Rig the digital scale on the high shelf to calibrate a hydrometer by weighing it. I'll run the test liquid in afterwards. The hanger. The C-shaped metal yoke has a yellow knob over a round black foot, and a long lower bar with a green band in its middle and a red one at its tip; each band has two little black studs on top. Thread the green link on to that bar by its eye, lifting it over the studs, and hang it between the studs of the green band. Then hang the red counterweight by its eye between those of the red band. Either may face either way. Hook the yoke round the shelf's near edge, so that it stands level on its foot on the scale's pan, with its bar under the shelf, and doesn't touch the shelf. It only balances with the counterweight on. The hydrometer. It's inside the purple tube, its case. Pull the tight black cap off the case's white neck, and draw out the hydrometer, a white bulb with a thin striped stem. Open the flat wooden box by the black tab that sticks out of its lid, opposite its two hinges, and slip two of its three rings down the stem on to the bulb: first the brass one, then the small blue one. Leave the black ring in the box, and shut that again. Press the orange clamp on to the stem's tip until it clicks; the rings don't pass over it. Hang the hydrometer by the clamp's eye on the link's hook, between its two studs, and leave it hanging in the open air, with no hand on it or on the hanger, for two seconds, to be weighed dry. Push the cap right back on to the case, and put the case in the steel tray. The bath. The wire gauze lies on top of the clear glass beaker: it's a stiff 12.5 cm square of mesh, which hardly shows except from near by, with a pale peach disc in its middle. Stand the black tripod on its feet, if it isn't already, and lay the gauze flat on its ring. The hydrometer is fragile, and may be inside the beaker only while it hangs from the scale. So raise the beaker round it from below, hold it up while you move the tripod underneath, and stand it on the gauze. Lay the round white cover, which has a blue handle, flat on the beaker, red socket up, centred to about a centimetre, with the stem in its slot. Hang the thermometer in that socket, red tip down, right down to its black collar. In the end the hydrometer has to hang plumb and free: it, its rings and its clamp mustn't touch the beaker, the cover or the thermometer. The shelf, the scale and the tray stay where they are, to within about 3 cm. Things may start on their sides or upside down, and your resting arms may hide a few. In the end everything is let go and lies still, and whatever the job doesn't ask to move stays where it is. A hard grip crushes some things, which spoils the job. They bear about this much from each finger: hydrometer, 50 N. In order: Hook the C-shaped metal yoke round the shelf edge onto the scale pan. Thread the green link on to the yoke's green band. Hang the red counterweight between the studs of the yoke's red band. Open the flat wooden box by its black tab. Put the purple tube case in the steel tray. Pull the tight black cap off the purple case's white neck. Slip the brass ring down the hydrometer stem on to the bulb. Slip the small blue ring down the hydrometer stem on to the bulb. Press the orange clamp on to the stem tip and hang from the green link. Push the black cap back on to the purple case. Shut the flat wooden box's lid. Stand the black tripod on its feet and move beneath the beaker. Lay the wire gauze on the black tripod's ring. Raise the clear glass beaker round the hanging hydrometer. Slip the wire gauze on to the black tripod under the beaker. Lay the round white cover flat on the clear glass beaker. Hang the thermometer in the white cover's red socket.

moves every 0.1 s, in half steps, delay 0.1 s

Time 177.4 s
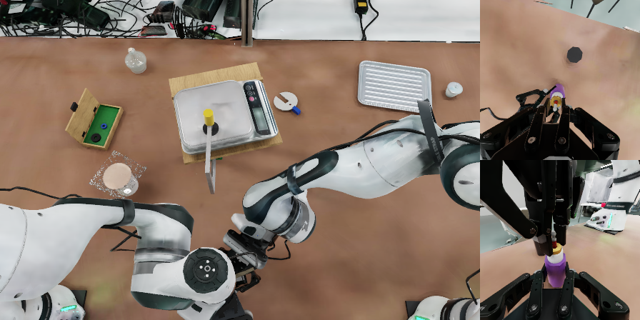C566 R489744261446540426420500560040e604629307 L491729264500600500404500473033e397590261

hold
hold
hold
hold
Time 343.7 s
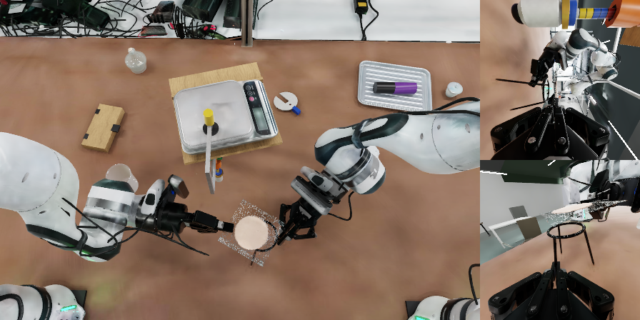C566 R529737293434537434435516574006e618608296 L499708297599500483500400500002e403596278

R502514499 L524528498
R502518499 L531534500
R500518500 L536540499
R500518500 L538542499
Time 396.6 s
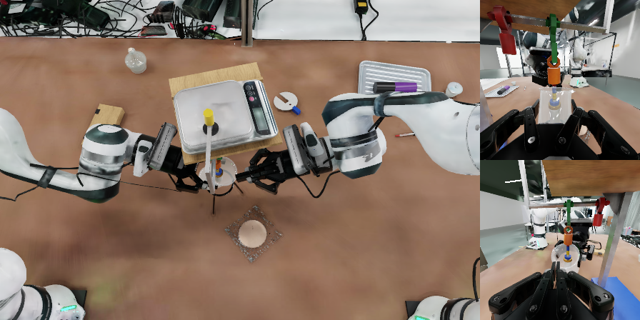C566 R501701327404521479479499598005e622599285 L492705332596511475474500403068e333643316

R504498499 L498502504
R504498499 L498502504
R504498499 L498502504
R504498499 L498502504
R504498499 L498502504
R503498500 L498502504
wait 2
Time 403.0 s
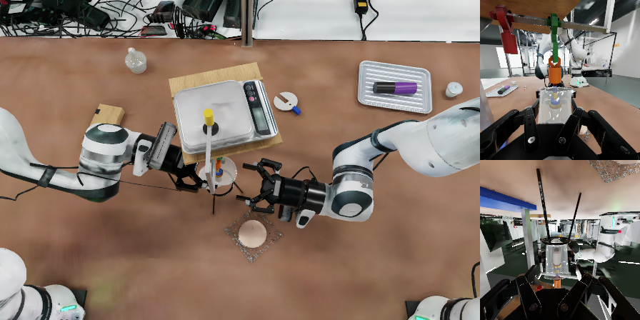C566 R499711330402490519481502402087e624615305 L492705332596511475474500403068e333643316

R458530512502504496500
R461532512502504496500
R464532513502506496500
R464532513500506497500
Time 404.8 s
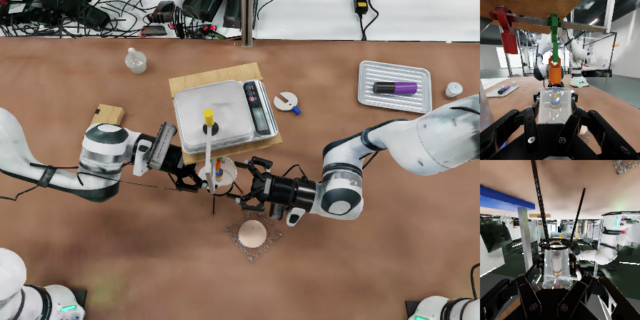C566 R493711332402490519481502402087e621617306 L492705332596511475474500403068e333643316

R487522506
R488520505
R493516504
R497512505
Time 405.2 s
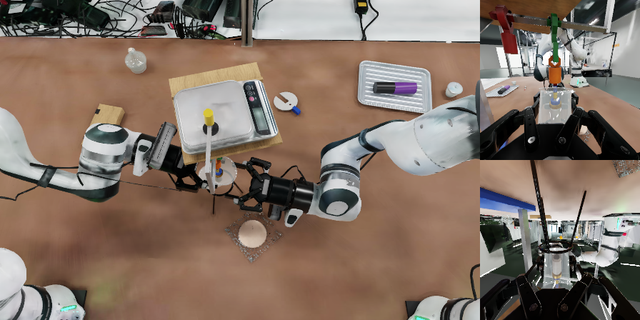C566 R492713332402491520480503402087e620618307 L492705332596511475474500403068e333643316

R500510506
R498508504
R498506501
hold
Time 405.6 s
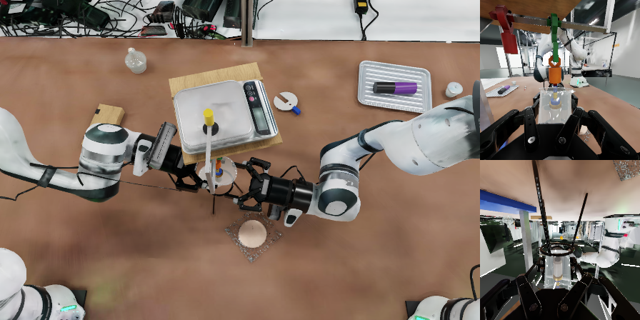C566 R492714333403491521479503402087e620619308 L492705332596511475474500403068e333643316

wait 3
R496498501
R493498501
R484498503
R477496504
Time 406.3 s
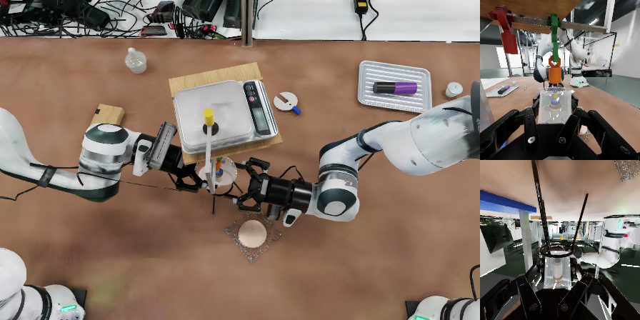C566 R491714333403491521479504402087e619620308 L492705332596511475474500403068e333643316

R470496505
R465496506
R463496506
R465498506
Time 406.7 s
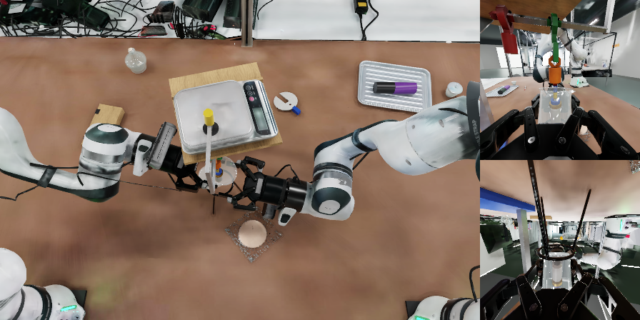C566 R487714333403491521479504402087e618620308 L492705332596511475474500403068e333643316

R474498506
R478498505
R482498507
R484498506
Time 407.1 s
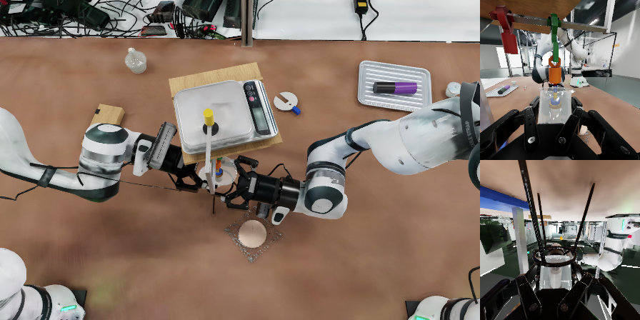C566 R483713334402491520479504402087e616622308 L492705332596511475474500403068e333643316

R484496506
R484496506
R487496503
R490496503
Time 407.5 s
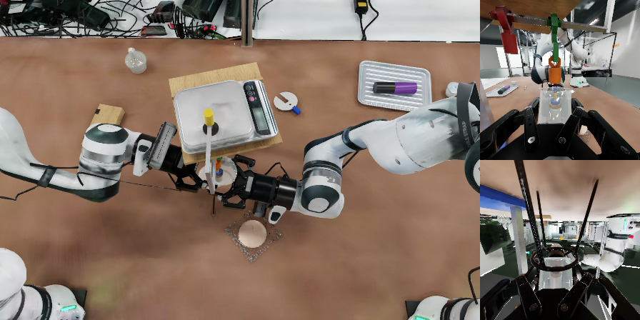C566 R481713334402491520479504402087e614623308 L492705332596511475474500403068e333643316

R494498502
R497498503
R497498503
hold
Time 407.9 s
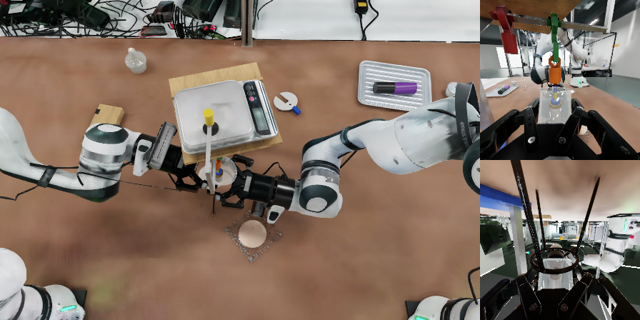C566 R480713334402491520479504402087e614623308 L492705332596511475474500403068e333643316

R498496501
hold
hold
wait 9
R503500503500500500460
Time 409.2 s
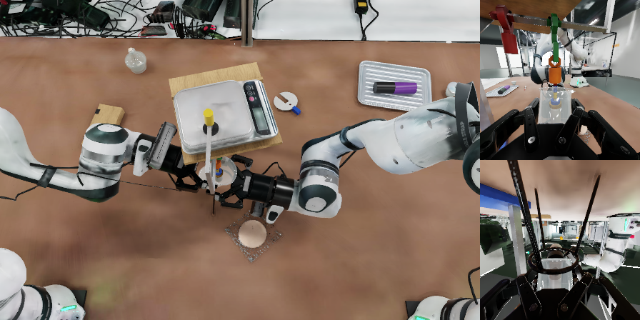C566 R479713334402491520479504402087e614623308 L492705332596511475474500403068e333643316

R503500503500500500460
R503500503500500500460
R503500500500500500460
R503500500500500500460
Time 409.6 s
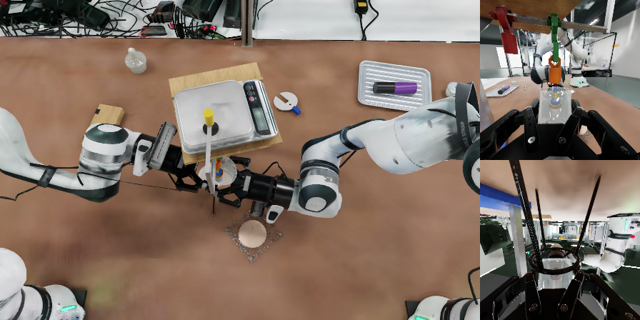C566 R479713335403491521479504402068e614623308 L492705332596511475474500403068e333643316

R503500500500500500460
hold
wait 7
L500500500500500500514
L500500500500500500514
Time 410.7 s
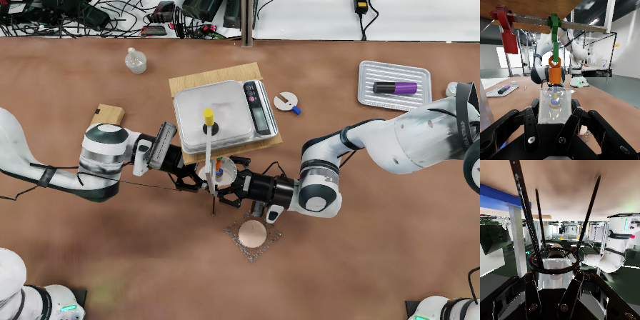C566 R479713335403492521479504402068e614623308 L492705332596511475475500403068e333643316

L500500500500500500514
L500500500500500500512
R499498496
R496496493
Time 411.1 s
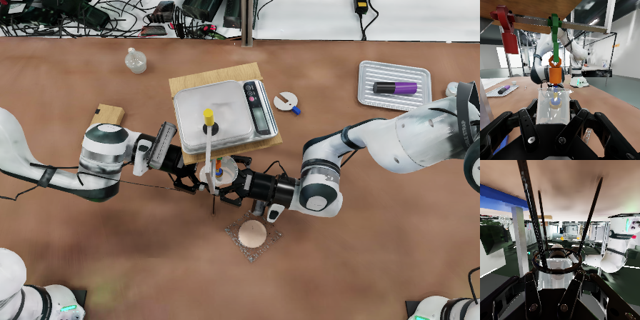C566 R480714336403492521478504402068e614623309 L492705332596511475475500403082e333643316

R495496491
R496496493
R498498494
R498498494
R498498494
R498498494
R499498493500500497490 L502500499501500502500
R500500494499500493490
R502502496498500488490 L502502499501500504500
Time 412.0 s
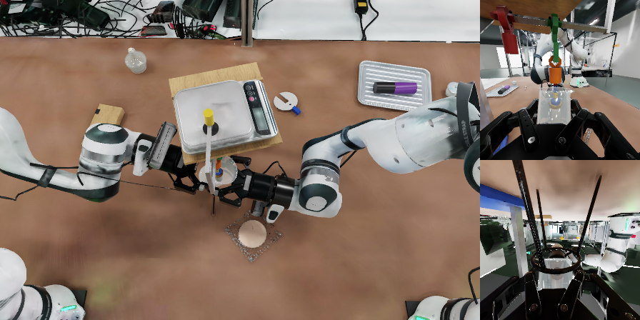C566 R480713335403492521479503402068e614623309 L492705332596511475475500403082e333643316

R506502498497500487490
R507498502497500484490 L500504497501500507500
R510492505496502483490 L499504496501500507500
R509490508494502481490 L499504496501500510500
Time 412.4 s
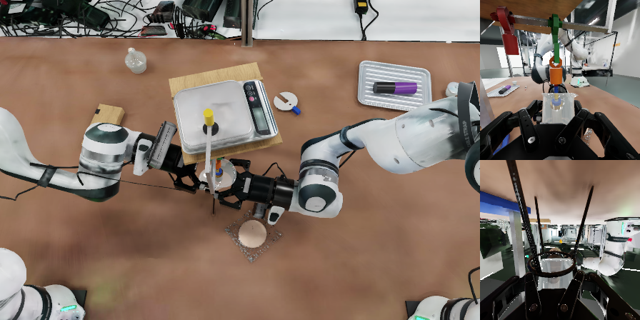C566 R480716334402497520480504402068e614622308 L492705333596512475475501403082e333643316

R511488507494502481490 L499504493501500510500
R512488505493502482490 L498506491501502510500
R513488502493502482490 L498508491500502513500
R511488501493502482490 L497510490500502513500
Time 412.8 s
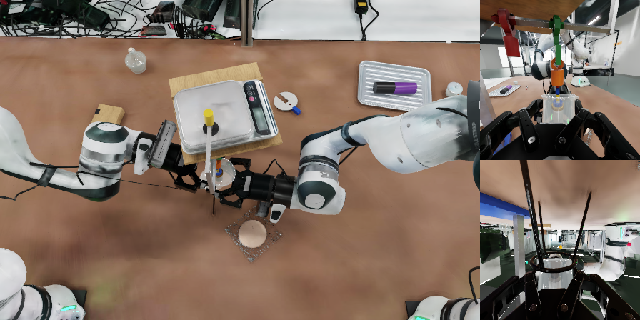C566 R480716334402505520480504402068e614619306 L493704334596513476476501403082e334642316

R513488502493502482490 L497510490502502514500
R511488501493502482490 L495510488502502514500
R511486501493504482490 L495512488502504514500
R508486501493504482490 L492512488501504517500
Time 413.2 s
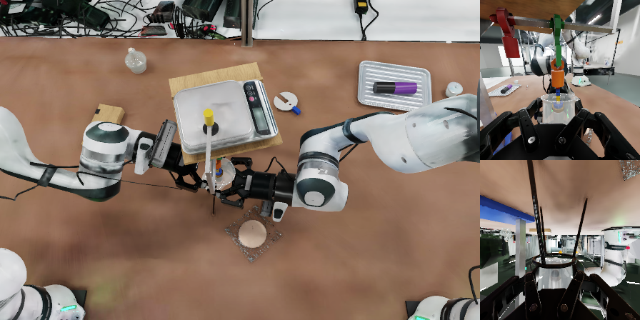C566 R481717334403513519481504402068e615616303 L493704334596514477476501403082e334642316

R508484501493504482490 L492514488501504517500
R507484502493502482490 L492514488503504516500
R505484503493502482490 L494514490503502516500
R503484503493502482490 L492514491502502514500
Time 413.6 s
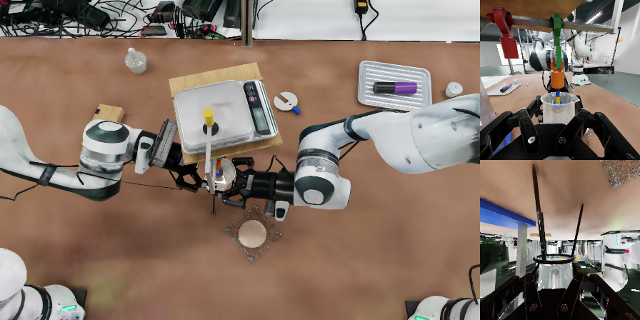C566 R483718333404522519481503402068e615613300 L493704333596516476476501403082e335640316

R501484504494504484490 L491512489500502513500
R498482504493504485490 L491512489500502513500
R497482505495504488490 L491512489501502510500
R497480505495504491490 L491512489501502510500
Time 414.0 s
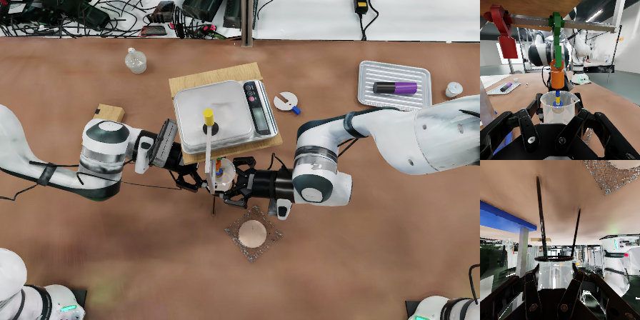C566 R484719333406530518482502402068e614611298 L493704333596517477476501403082e335639316

R495480507496504495490 L492512491501502510500
R495480507 L492512491501502510500
R495480507 L492512491501502510500
R495482507 L492512491501502510500
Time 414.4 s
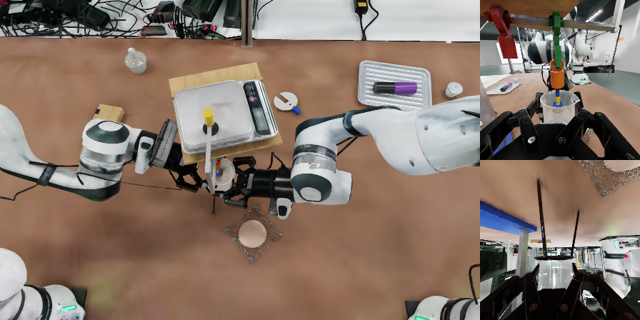C566 R484718333407532518482502402068e614610297 L493704333596517477476501403082e335639316

R495482507 L492512491501502510500
R495482507 L492512491501502510500
R495482507 L494510492502502509500
R495482507 L496506495501502507500
R495482507
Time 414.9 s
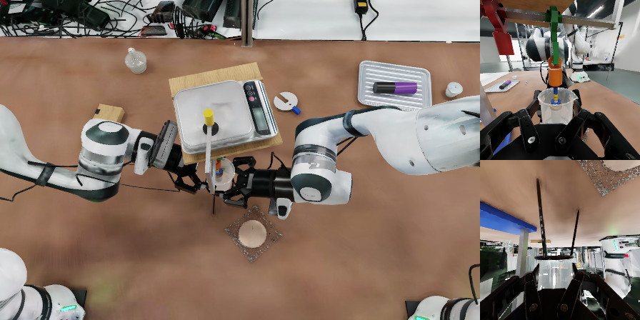C566 R484718333407532518481501402068e614610297 L493706333595520476476500403082e336637315

R497486505
R500492506
R502500506
R504506507
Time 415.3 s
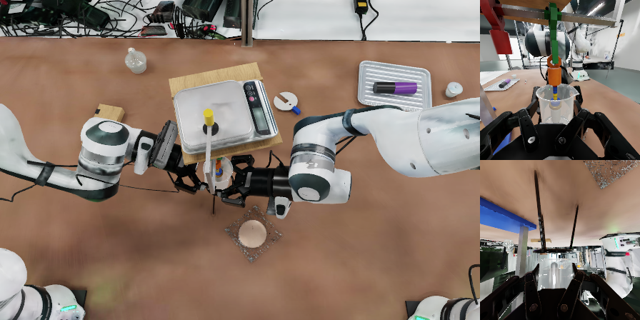C566 R483715333407533519480500402068e613608295 L492706332594522476475500403082e337635314

R504508507
R502508506
R503506503
R501506502
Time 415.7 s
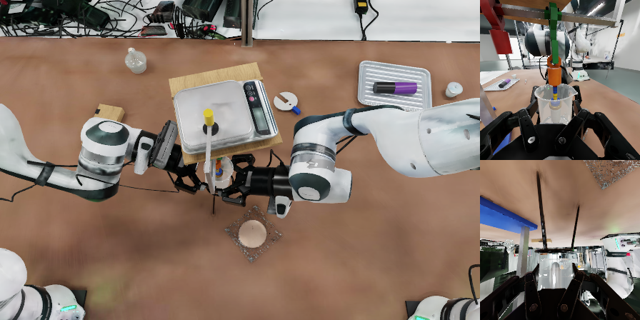C566 R483715333408533519480501402068e613608294 L492706332594522476475500403082e337635314

R501506502
R501506502
R501506502
R500506500
R500504500
R499504498
R499504498
R499504498
R499504498
R499504498 L498500501500500500460
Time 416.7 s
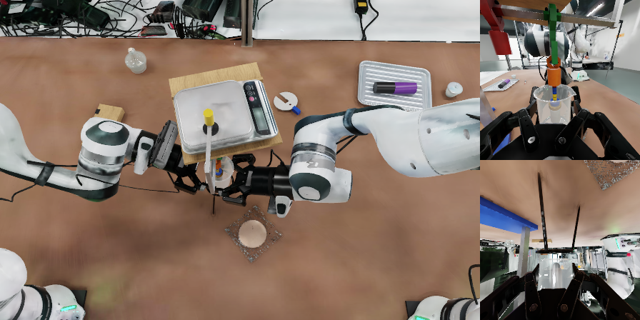C566 R484716334408534519480501402068e613608294 L492706332594522476475500403082e337634314

L498500501500500500460
L498500501500500500460
L499500498500500500460
L500500500502500499460
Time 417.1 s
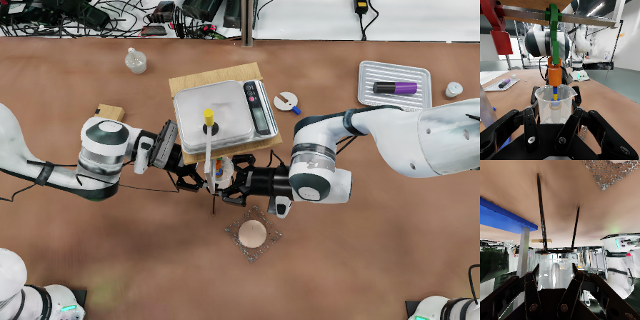C566 R484716333408534519480501402068e613608294 L492706332594522476475500403068e337634314

L500500500502500499460
hold
hold
hold
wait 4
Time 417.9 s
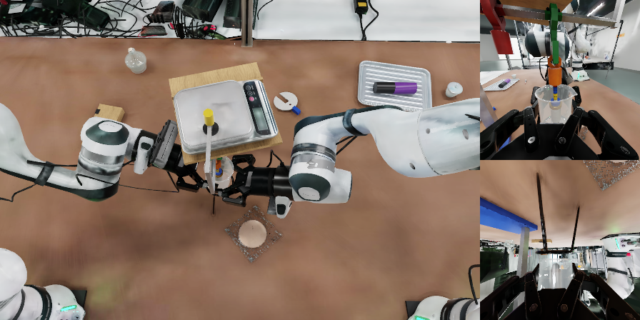C566 R483716333408533519480500402068e613608294 L492706332594522476475500403068e337634314

hold
hold
hold
R500500500502500499520
R500500500502500499520
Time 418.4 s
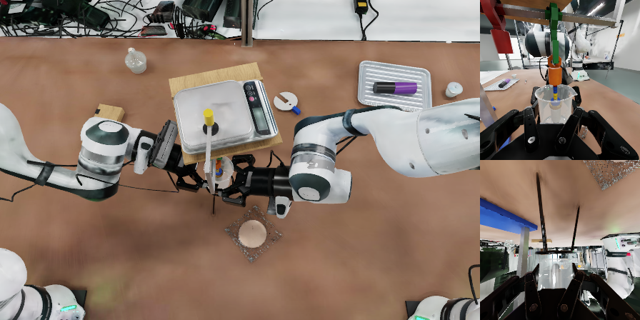C566 R483716333408533519480500402068e613608295 L492706332594522476475499403068e337634314

R500500500502500499520
R500500500502500499513
hold
hold
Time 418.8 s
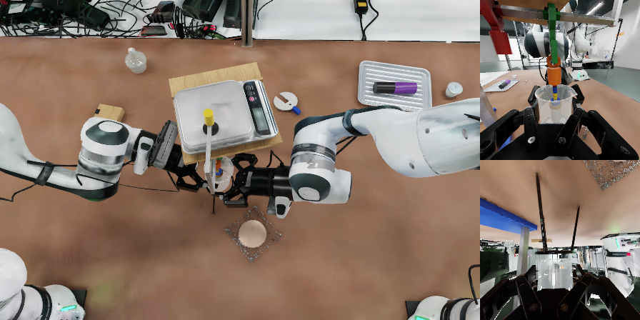C566 R483716333408533519480500402088e613608295 L492706332594522476475501403068e337634314

hold
hold
hold
hold
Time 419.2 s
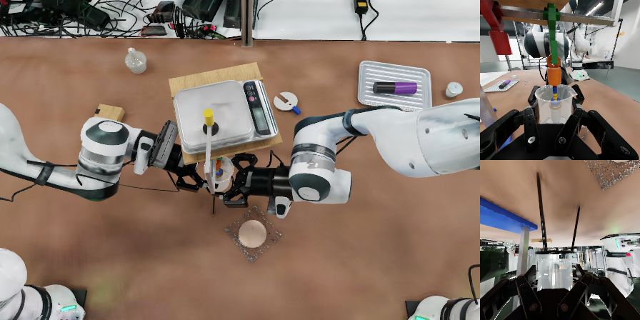C566 R483716333408533519480501402088e613608295 L492706332594522476475501403068e337634314

hold
R506498500
R510496499
R520492496
R533488493
R553482489
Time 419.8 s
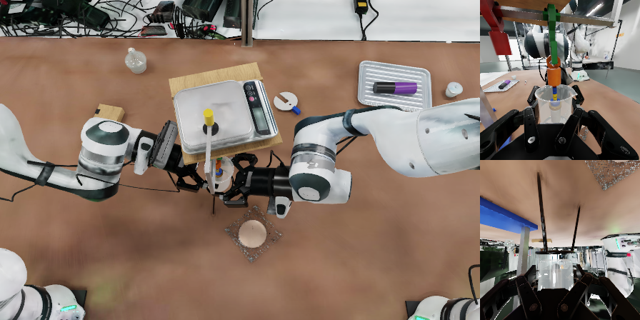C566 R484716334408533520480501402088e613608294 L493706332595522476475501403068e337635315

R569474483
R581464475502496499500 L498500501497500500490
R589458469503494500500
R581466462509486498500 L498500501497500497490
